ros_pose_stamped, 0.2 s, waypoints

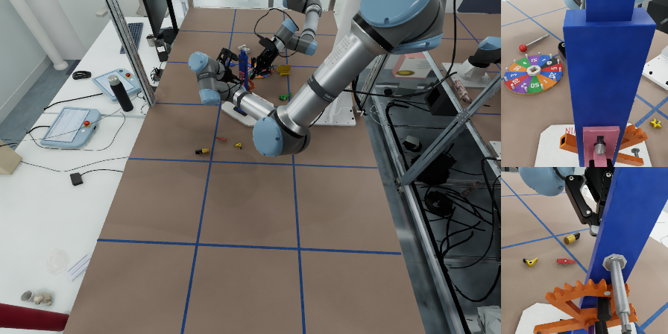R 416 -11 189, 59 58 -56, 77 -61 18, 1. L 479 63 217, -46 -56 -69, -77 63 0, 11. Camera 383 1114 1006, 2 -57 -82, -100 -4 0
right_pose: {position: {x: 0.4157, y: -0.0106, z: 0.1890}, orientation: {x: -0.775, y: -0.425, z: -0.449, w: 0.128}}
right_gripper: {position: 0.0007}
left_pose: {position: {x: 0.4793, y: 0.0625, z: 0.2166}, orientation: {x: 0.395, y: -0.831, z: 0.167, w: 0.354}}
left_gripper: {position: 0.0106}

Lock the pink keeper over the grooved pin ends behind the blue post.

right_pose: {position: {x: 0.3962, y: -0.0310, z: 0.1899}, orientation: {x: -0.779, y: -0.428, z: -0.441, w: 0.121}}
right_gripper: {position: 0.0004}
left_pose: {position: {x: 0.4795, y: 0.0628, z: 0.2167}, orientation: {x: 0.395, y: -0.831, z: 0.167, w: 0.354}}
left_gripper: {position: 0.0000}
